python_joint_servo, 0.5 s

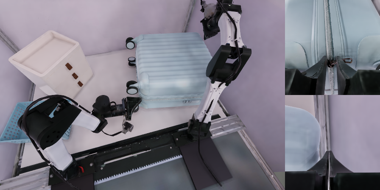R joints -28 120 129 -56 -6 -29, 467 -549 244, 64 -21 -74, -3 -97 25, 0. L joints -47 109 29 72 47 95, 213 -74 126, -7 -99 -8, 1 8 -100, 13. Camera -116 3 720, 51 -15 -85, -27 -96 0
right.servo_j([-0.486, 2.100, 2.243, -0.983, -0.103, -0.502])
right.gripper.move(0.000)
left.servo_j([-0.819, 1.894, 0.514, 1.262, 0.817, 1.650])
left.gripper.move(0.013)

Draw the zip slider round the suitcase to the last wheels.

right.servo_j([-0.347, 2.155, 2.312, -1.095, -0.177, -0.403])
left.servo_j([-0.960, 1.835, 0.405, 1.334, 0.558, 1.621])
left.gripper.move(0.000)
